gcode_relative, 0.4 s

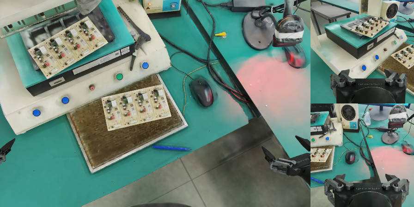R 290 -334 197, 76 25 -60, 28 -96 -4, 102. L 330 440 208, 76 -30 -57, -36 -93 2, 89. Camera 88 16 1037, 36 -1 -93, -3 -100 0

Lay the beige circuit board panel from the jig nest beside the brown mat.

T2 G91 G1 X36.5 Y-26.6 Z1.6 A0.1 B0.3 C1.3 S58.4
